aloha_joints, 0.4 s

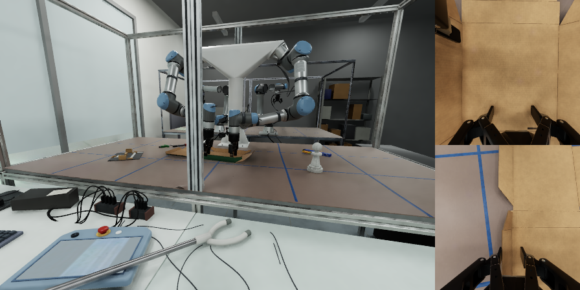R joints 39 -37 67 -89 117 157, 547 -96 44, -8 -9 -99, -99 16 7, 44. L joints -29 -136 -76 -101 -110 29, 449 66 2, 0 0 -100, -99 15 0, 88. Camera 1688 256 341, -95 -23 -20, -24 97 0
[-0.510, -2.377, -1.327, -1.758, -1.917, 0.509, 1.00, 0.674, -0.643, 1.168, -1.560, 2.038, 2.734, 0.51]

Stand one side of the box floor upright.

[-0.510, -2.377, -1.327, -1.758, -1.917, 0.509, 1.00, 0.673, -0.650, 1.171, -1.558, 2.035, 2.740, 0.51]
